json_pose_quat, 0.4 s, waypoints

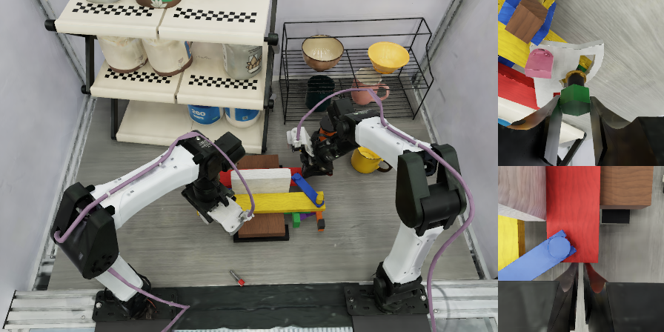R 324 -129 85, -2 70 -71, 100 2 -1, 5. L 225 141 131, -1 1 -100, -70 72 1, 29. Camera -193 21 953, 53 0 -85, -2 -100 -1
{"right": {"position": [0.324, -0.129, 0.085], "rotation": [0.271, -0.650, -0.659, -0.263], "gripper": 0.005}, "left": {"position": [0.225, 0.141, 0.131], "rotation": [0.001, 0.375, -0.927, -0.005], "gripper": 0.029}}

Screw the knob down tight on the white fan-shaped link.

{"right": {"position": [0.324, -0.130, 0.085]}, "left": {"rotation": [0.002, 0.370, -0.929, -0.006], "gripper": 0.043}}
